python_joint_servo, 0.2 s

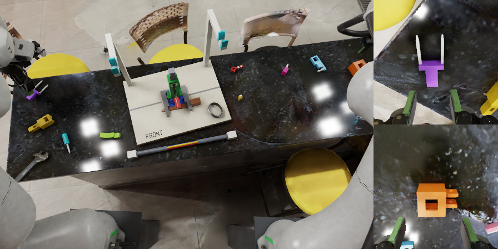R joints -8 43 -23 -87 20 126 32, 627 -622 81, -1 1 -100, -93 -37 1, 68. L joints 19 28 10 -114 11 133 56, 487 619 61, -21 14 -97, -56 -83 0, 41. Camera 75 5 917, 32 2 -95, 4 -100 -1
right.servo_j([-0.140, 0.752, -0.408, -1.523, 0.350, 2.191, 0.563])
right.gripper.move(0.068)
left.servo_j([0.336, 0.485, 0.178, -1.983, 0.200, 2.327, 0.979])
left.gripper.move(0.041)

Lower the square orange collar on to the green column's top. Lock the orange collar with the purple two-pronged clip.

right.servo_j([-0.149, 0.795, -0.395, -1.514, 0.367, 2.234, 0.554])
left.servo_j([0.346, 0.527, 0.180, -1.985, 0.201, 2.370, 0.980])
